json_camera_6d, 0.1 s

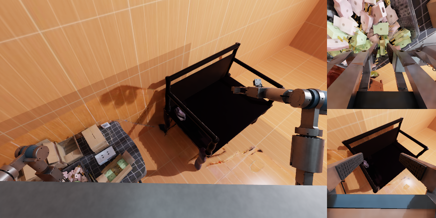R 407 -106 814, 0 -21 98, 100 1 0, 93. L -531 449 870, 13 76 64, 99 -5 -13, 24. Base. Camera 1048, 0 -61 -79
{"right": {"position": [0.407, -0.106, 0.814], "rotation": [0.012, -0.978, -0.209, 1.000, 0.012, 0.001], "gripper": 0.093}, "left": {"position": [-0.531, 0.449, 0.870], "rotation": [0.067, -0.652, 0.755, 0.990, -0.053, -0.134], "gripper": 0.024}, "base": [0.000, 0.000, 0.000]}

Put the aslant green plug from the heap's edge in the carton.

{"right": {"position": [0.407, -0.106, 0.813], "rotation": [0.012, -0.978, -0.208, 1.000, 0.012, 0.003], "gripper": 0.093}, "left": {"position": [-0.529, 0.454, 0.878], "rotation": [0.058, -0.645, 0.762, 0.990, -0.061, -0.127], "gripper": 0.024}, "base": [0.000, 0.000, 0.000]}
